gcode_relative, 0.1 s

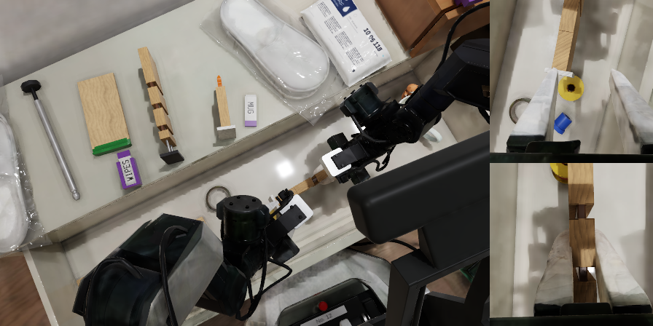R 303 -85 -50, -8 64 -76, 99 11 -1, 18. L 258 38 20, 20 -58 -79, -96 -29 -3, 44. Camera 251 119 762, 17 -7 -98, -40 -92 0

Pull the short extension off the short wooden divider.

T1 G91 G1 X-0.3 Y1.5 Z2.5 A0.1 B-0.2 C0.7 S0.0
T2 G91 G1 X0.0 Y0.0 Z0.0 A0.0 B0.0 C0.0 S43.8
